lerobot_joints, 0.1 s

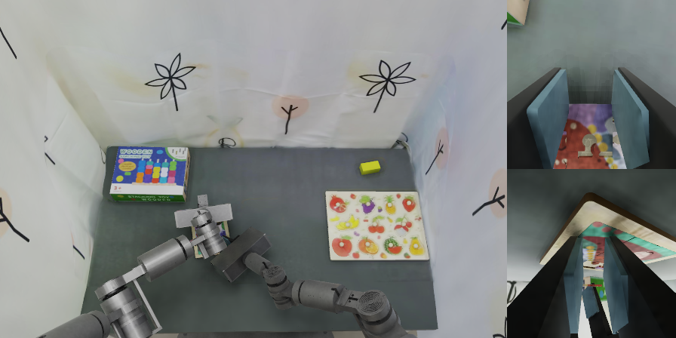R joints 136 -110 -27 32 10 -20 80, 448 86 24, 52 49 -70, -67 74 1, 13. L joints -121 -111 148 -42 8 66 -72, 537 142 41, 43 8 -90, 16 -99 -1, 28. Camera 19 -17 1295, 47 1 -88, -1 -100 -2
{"right_j1.pos": 136.3, "right_j2.pos": -110.2, "right_j3.pos": -26.6, "right_j4.pos": 31.9, "right_j5.pos": 9.7, "right_j6.pos": -20.2, "right_j7.pos": 79.9, "right_grip.pos": 16, "left_j1.pos": -121.3, "left_j2.pos": -110.6, "left_j3.pos": 148.4, "left_j4.pos": -41.6, "left_j5.pos": 8.4, "left_j6.pos": 66.4, "left_j7.pos": -72.0, "left_grip.pos": 34}

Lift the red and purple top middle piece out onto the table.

{"right_j1.pos": 136.3, "right_j2.pos": -110.2, "right_j3.pos": -26.6, "right_j4.pos": 31.9, "right_j5.pos": 9.7, "right_j6.pos": -20.2, "right_j7.pos": 79.9, "right_grip.pos": 17, "left_j1.pos": -119.7, "left_j2.pos": -108.2, "left_j3.pos": 148.5, "left_j4.pos": -49.4, "left_j5.pos": 7.8, "left_j6.pos": 70.6, "left_j7.pos": -70.0, "left_grip.pos": 31}
